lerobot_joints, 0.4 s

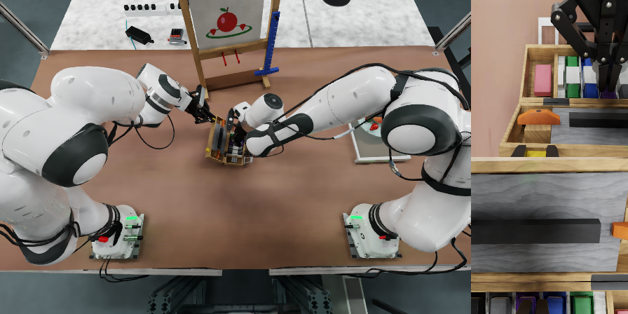R joints 35 35 21 -118 13 172 -46, 371 40 45, 5 41 -91, 99 -10 0, 5. L joints 105 -25 -136 -127 -82 132 125, 453 138 105, -5 -60 -80, -99 10 -1, 17. Camera -58 18 928, 36 1 -93, 0 -100 -1
{"right_j1.pos": 34.8, "right_j2.pos": 34.8, "right_j3.pos": 20.8, "right_j4.pos": -117.9, "right_j5.pos": 12.8, "right_j6.pos": 171.9, "right_j7.pos": -45.6, "right_grip.pos": 6, "left_j1.pos": 105.3, "left_j2.pos": -25.4, "left_j3.pos": -135.9, "left_j4.pos": -126.5, "left_j5.pos": -81.7, "left_j6.pos": 131.9, "left_j7.pos": 124.8, "left_grip.pos": 19}

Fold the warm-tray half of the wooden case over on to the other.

{"right_j1.pos": 40.8, "right_j2.pos": 22.9, "right_j3.pos": 17.3, "right_j4.pos": -129.2, "right_j5.pos": 13.1, "right_j6.pos": 170.9, "right_j7.pos": -34.3, "right_grip.pos": 7, "left_j1.pos": 96.7, "left_j2.pos": -25.8, "left_j3.pos": -131.9, "left_j4.pos": -122.6, "left_j5.pos": -65.8, "left_j6.pos": 136.0, "left_j7.pos": 105.4, "left_grip.pos": 0}
